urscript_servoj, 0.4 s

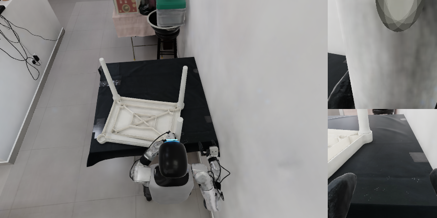R joints 33 -20 -21 -26 29 -2 23, 215 -249 116, 98 10 -14, 10 -99 0, 74. L joints -21 15 -30 -27 -20 30 -24, 232 -95 189, 32 -95 -4, -95 -32 4, 45. Camera -186 40 1159, 55 -2 -84, -5 -100 -1
servoj([0.5816, -0.3404, -0.3653, -0.4556, 0.5035, -0.0397, 0.3945]) # right
rq_move(13) # right
servoj([-0.3657, 0.2660, -0.5322, -0.4791, -0.3560, 0.5156, -0.4204]) # left
rq_move(109) # left

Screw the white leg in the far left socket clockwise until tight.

servoj([0.6076, -0.3425, -0.3870, -0.4525, 0.5136, -0.0421, 0.3979]) # right
rq_move(11) # right
servoj([-0.5815, 0.0127, -0.6080, -0.2548, -0.2794, 0.5573, -0.1967]) # left
rq_move(112) # left
